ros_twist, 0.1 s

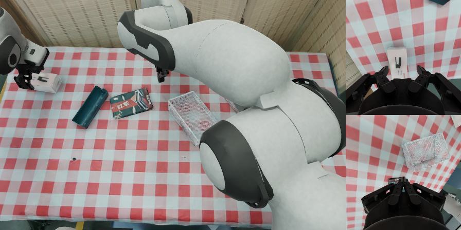R 589 45 147, -26 1 -96, -91 -32 24, 1. L 612 536 85, -1 16 -99, -99 16 3, 85. Camera 145 -18 869, 38 2 -92, 3 -100 -1

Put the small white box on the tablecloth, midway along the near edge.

right_twist: {linear: {x: 0.005, y: 0.001, z: 0.002}, angular: {x: 0.03, y: 0.02, z: 0.00}}
right_gripper: {position: 0.000}
left_twist: {linear: {x: 0.000, y: 0.000, z: 0.000}, angular: {x: 0.00, y: 0.00, z: 0.00}}
left_gripper: {position: 0.085}
